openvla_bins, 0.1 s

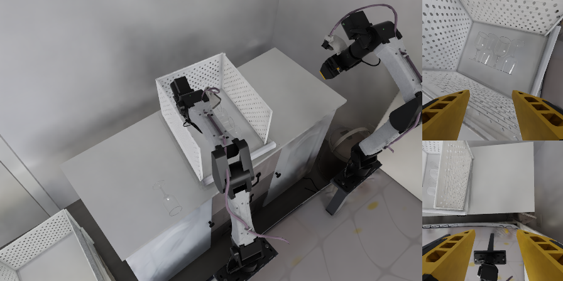R 426 -249 1209, -27 25 93, 80 -48 36, 65. L -40 -78 1221, 15 10 98, 74 65 -18, 66. Camera 1169, 0 -59 -80

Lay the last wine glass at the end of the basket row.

128 128 128 128 128 128 175 115 134 119 126 120 106 176
